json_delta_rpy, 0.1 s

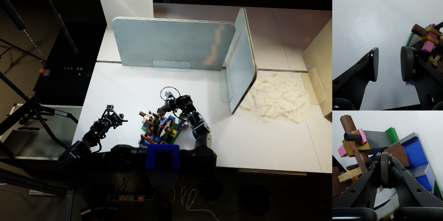R 416 17 162, 10 62 -78, 48 -71 -51, 0. L 319 270 238, 67 -19 -72, -10 -98 17, 31. Camera -200 -13 1278, 48 1 -88, 4 -100 1

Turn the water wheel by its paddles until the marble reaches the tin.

{"right": {"position": {"x": -4.3, "y": 2.6, "z": 8.1}, "rotation": {"roll": -1.0, "pitch": -2.5, "yaw": 1.9}}}
